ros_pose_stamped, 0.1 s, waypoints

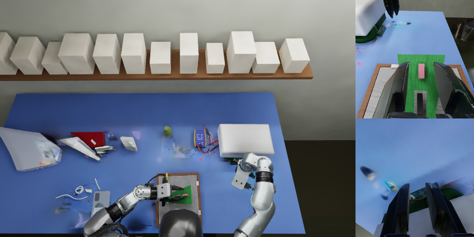R 315 -243 87, -1 -1 -100, 47 88 -1, 19. L 209 12 128, 6 -95 -32, -100 -6 -1, 30. Camera 49 15 1095, 46 2 -89, 4 -100 -1
right_pose: {position: {x: 0.3153, y: -0.2430, z: 0.0871}, orientation: {x: -0.241, y: -0.970, z: 0.007, w: 0.003}}
right_gripper: {position: 0.0192}
left_pose: {position: {x: 0.2095, y: 0.0123, z: 0.1278}, orientation: {x: 0.590, y: -0.557, z: 0.428, w: 0.398}}
left_gripper: {position: 0.0299}

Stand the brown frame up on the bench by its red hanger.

right_pose: {position: {x: 0.3150, y: -0.2435, z: 0.0869}, orientation: {x: -0.238, y: -0.971, z: 0.007, w: 0.009}}
right_gripper: {position: 0.0195}
left_pose: {position: {x: 0.2054, y: 0.0210, z: 0.1353}, orientation: {x: 0.590, y: -0.554, z: 0.421, w: 0.409}}
left_gripper: {position: 0.0301}
